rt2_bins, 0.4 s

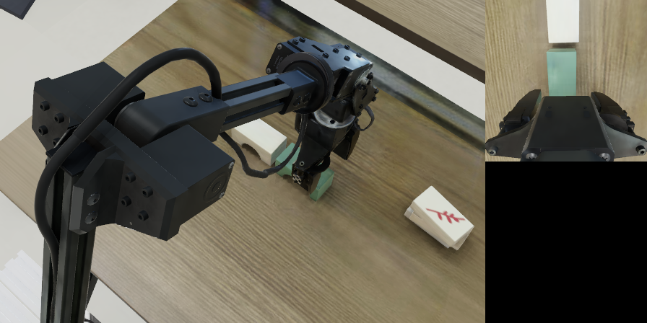R 351 -13 49, -1 0 -100, 100 -4 -1, 51. Camera 34 -156 617, 40 32 -86, 63 -78 0

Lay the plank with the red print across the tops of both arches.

0 143 53 152 127 127 100 0
